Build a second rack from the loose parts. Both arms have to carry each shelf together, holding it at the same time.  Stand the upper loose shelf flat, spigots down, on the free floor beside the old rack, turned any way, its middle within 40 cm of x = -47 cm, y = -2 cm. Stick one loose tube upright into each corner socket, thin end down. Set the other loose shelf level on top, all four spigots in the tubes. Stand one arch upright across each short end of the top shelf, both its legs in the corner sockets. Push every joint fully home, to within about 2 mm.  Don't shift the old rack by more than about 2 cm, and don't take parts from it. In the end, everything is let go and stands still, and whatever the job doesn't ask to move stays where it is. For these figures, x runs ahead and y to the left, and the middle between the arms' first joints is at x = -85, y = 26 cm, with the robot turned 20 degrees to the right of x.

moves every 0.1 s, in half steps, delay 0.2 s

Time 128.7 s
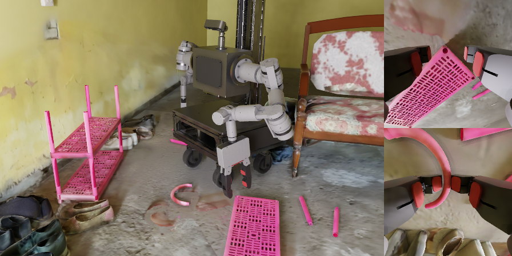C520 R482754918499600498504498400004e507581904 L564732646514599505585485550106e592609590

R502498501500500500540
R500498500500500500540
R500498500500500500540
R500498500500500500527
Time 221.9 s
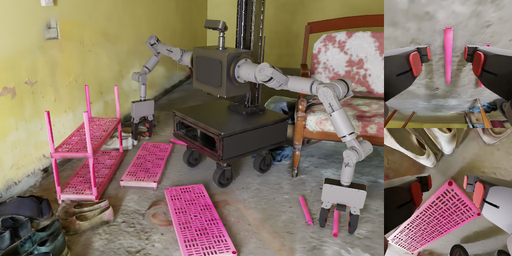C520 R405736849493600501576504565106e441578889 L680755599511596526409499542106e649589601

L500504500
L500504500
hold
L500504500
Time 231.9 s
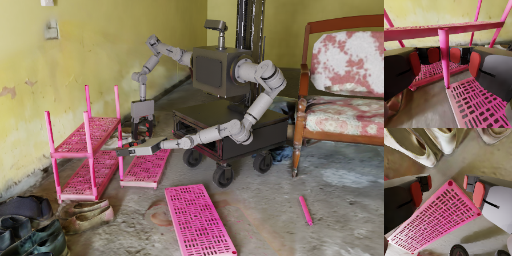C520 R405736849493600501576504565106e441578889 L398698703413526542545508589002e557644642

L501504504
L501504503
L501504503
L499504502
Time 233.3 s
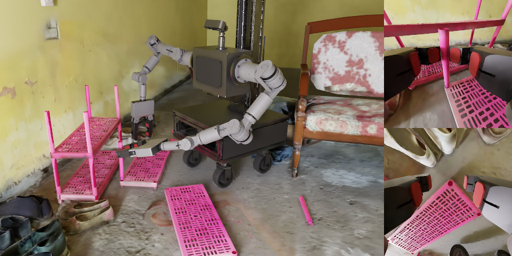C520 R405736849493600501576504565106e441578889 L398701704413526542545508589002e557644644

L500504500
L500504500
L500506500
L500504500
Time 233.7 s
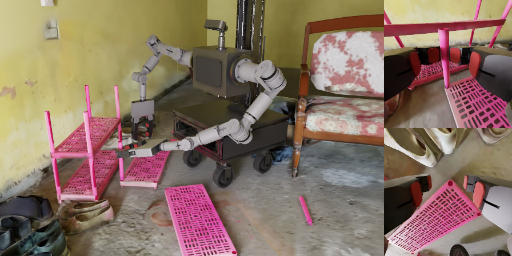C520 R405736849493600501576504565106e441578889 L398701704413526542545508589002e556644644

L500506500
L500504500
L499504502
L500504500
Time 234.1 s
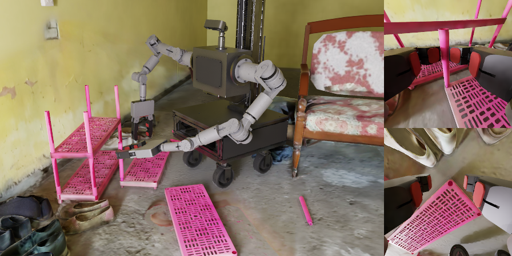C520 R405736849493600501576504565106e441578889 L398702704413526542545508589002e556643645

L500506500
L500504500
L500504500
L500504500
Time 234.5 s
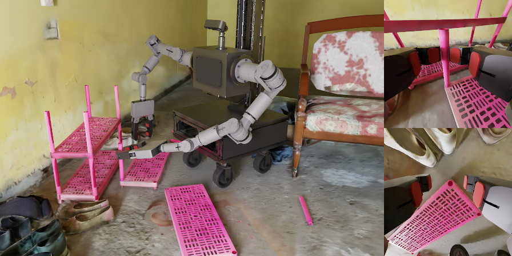C520 R405736849493600501576504565106e441578889 L398703704413526542545508589002e555643645

L500506500
L500504500
hold
L500502500
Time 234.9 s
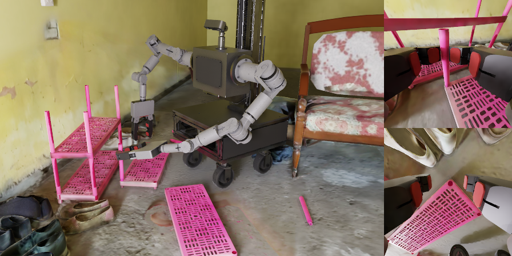C520 R405736849493600501576504565106e441578889 L398704704413526542545508589002e555643646

L499504502
L500506500
L500506500
L500504500
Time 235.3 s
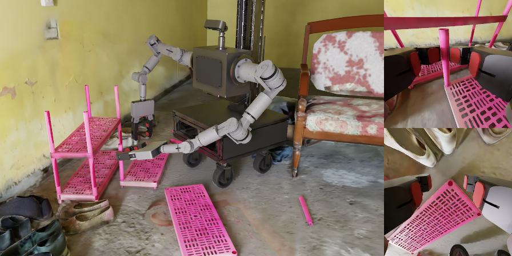C520 R405736849493600501576504565106e441578889 L398705704413526542545508589002e554643647

L500504500
L500504500
L500504500
L500504500
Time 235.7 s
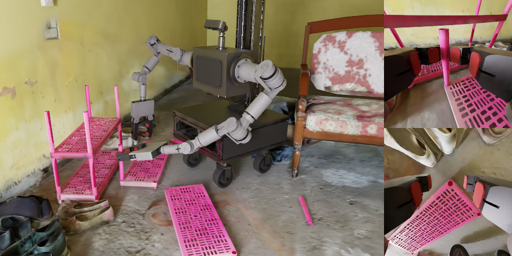C520 R405736849493600501576504565106e441578889 L398706704413526542545508589002e554643648

L500506500
L499506502
L500504500
L502504501e495496496
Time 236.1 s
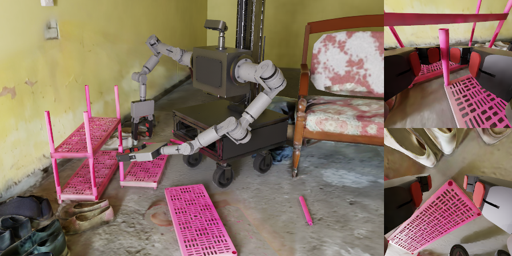C520 R405736849493600501576504565106e441578889 L398707704413526542545508589002e553643649

L500504500
L499506497
L500504500
L500504500
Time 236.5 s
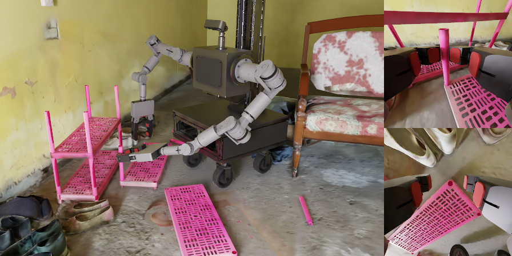C520 R405736849493600501576504565106e441578889 L398708704413526542545508589002e552642649

L500506500
L500500500
L500500500
L501504498
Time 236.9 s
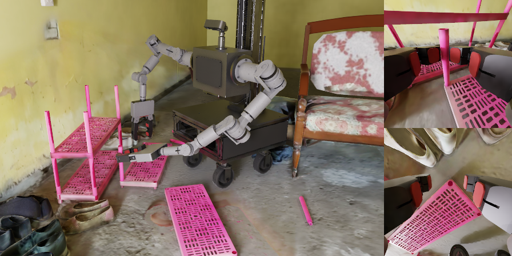C520 R405736849493600501576504565106e441578889 L397708704413526542545508589002e552642651

hold
L500500500500500500540
L500500500500500500540
L501500498500500500540
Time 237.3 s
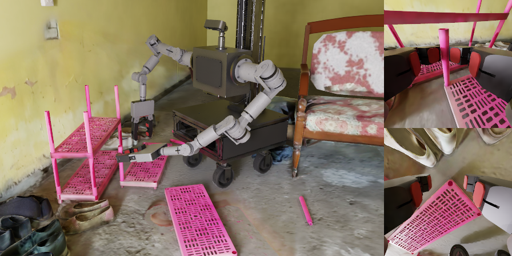C520 R405736849493600501576504565106e441578889 L397708704413526542545507589011e552642650

L501498498500500500540
L500498500500500500540
L501500498500500500528
L502498501500500500513
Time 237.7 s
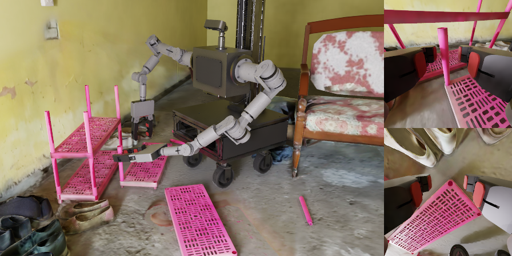C520 R405736849493600501576504565106e441578889 L397708703413526542545508589088e552642650

hold
L508480496
L515460492
L520448485
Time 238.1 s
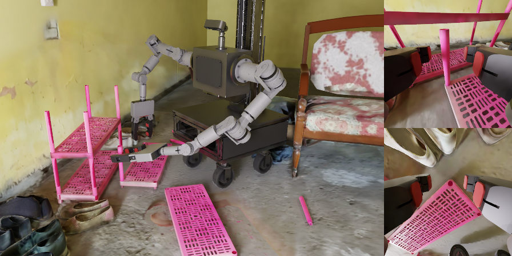C520 R405736849493600501576504565106e441578889 L398707703413526542545507589106e553642648

L521450486
L513474492
L504496495
hold
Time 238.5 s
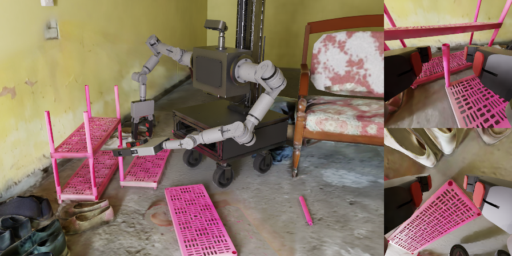C520 R405736849493600501576504565106e441578889 L401697701413525542545507589106e561645639

hold
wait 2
L505504497503500499500e505502497
L518514485509496497500e518508491
L534526467519492494500e535514482
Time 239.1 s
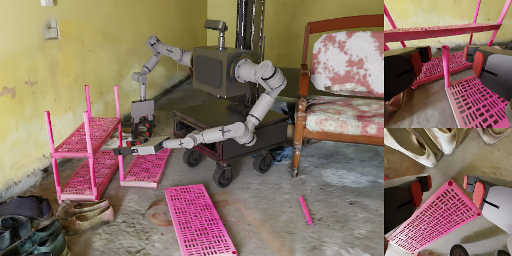C520 R405736849493600501576504565106e441578889 L402696701413525542545507589106e563646638

L553540452530488487500e552518475
L572548439537484485500e571522469
L591556429544480481500e588520463
L606556421551478479500e599516461
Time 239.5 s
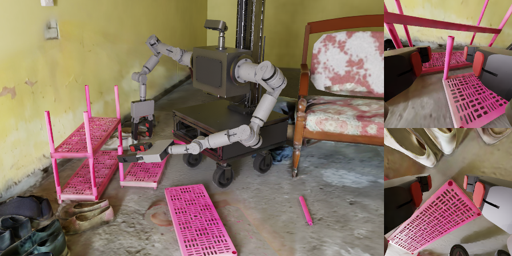C520 R405736849493600501576504565106e441578889 L410703693412525540539490592106e571649634

L622556416555476480500e610510460
L637552414557476479500e620500461
L647544416560476477500e624488461
L654534420557476479500e626476463
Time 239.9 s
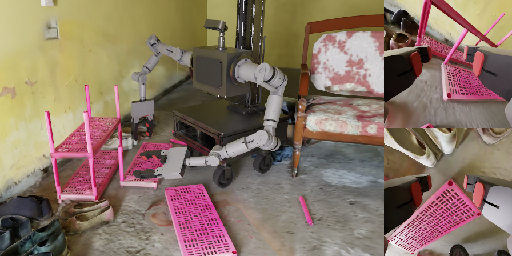C520 R405736849493600501576504565106e441578889 L433714677409523535520451585106e592651626

L655522424557476479500e623464464
L653512430557476479500e616452468
L645498436555476480500e607442470
L636490443552478483500e595438474
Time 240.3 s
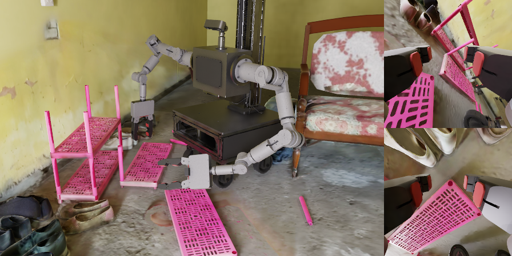C520 R405736849493600501576504565106e441578889 L465720661407524529497418557106e617645619

L623482452547480484500e580436475
L608478459542484486500e566436477
L588476468535486488500e552442483
L569480476528488490500e540450486
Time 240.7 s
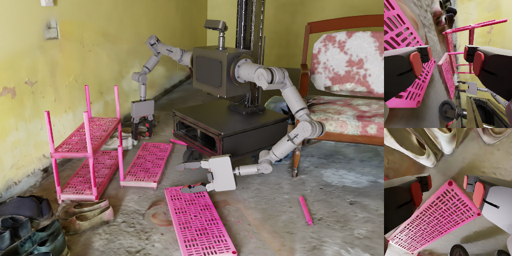C520 R405736849493600501576504565106e441578889 L492717650406526524479404521106e635633613

L549484485521492492500e526462490
L528488490512496495500e515478494
L512496495e505492497
hold
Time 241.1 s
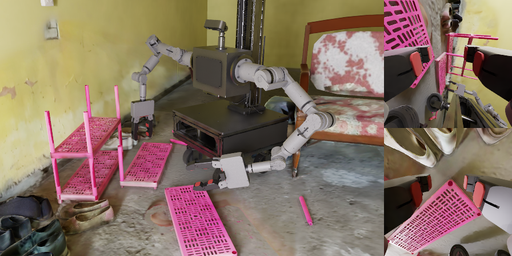C520 R405736849493600501576504565106e441578889 L505713645406527522472404502106e643624611

hold
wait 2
L502500501504496499500e503502503
L509502497514490496500e506502506
L521506494530482493500e513498511
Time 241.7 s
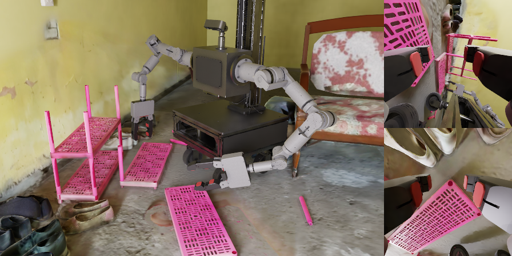C520 R405736849493600501576504565106e441578889 L505712645406527522472404500106e644623611

L535512490545472490500e520498515
L549520485557464485500e525494519
L566528479567456482500e531490521
L583540472574446480500e534486524
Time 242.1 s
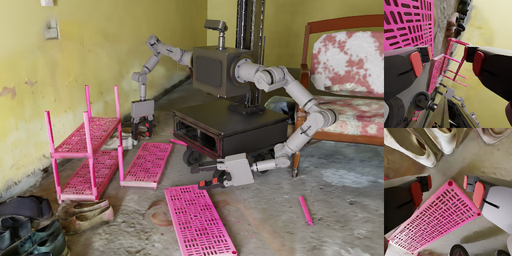C520 R405736849493600501576504565106e441578889 L511714644405529514469410471106e647622613

L603554468578438479500e537484527
L626566468581432476500e539478529
L651574469580426474500e541470528
L678582478578420473500e539468528
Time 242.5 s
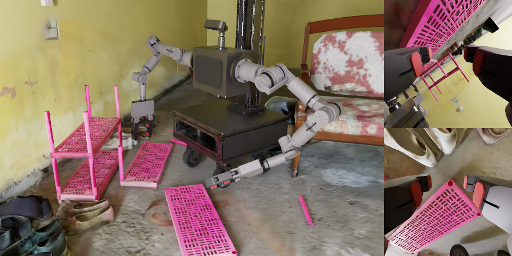C520 R405736849493600501576504565106e441578889 L529723638408540494482445419106e654619618

L701584490574416474500e537466529
L722576503566414471500e536462526
L736564518559414469500e532458523
L744548533552414469500e529456520
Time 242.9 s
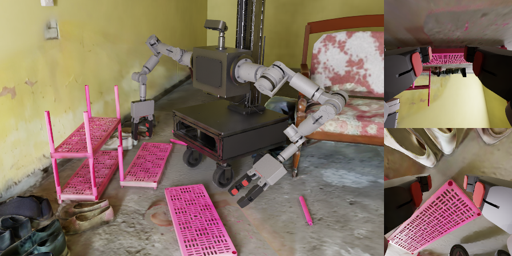C520 R405736849493600501576504565106e441578889 L567739634429565474532496405106e662612624

L744530546543418470500e525456519
L733512553533426469500e522460518
L713494557524434470500e517462514
L684482556519442473500e513468511
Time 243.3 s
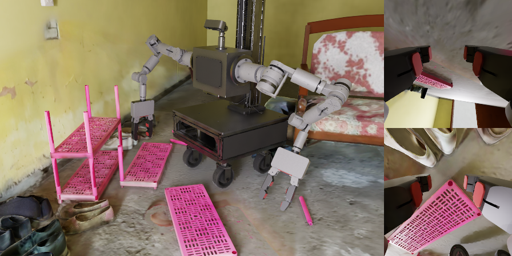C520 R405736849493600501576504565106e441578889 L616748641464588468581512443106e668604628

L650478551514454477500e509472505
L608478537507468484500e507480504
L563484520506482489500e504486501
L524494510504492495500e501492498
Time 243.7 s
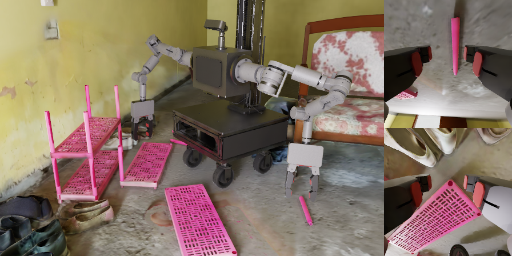C520 R405736849493600501576504565106e441578889 L652744651493595471598501480106e670598630

L506500502
hold
hold
hold
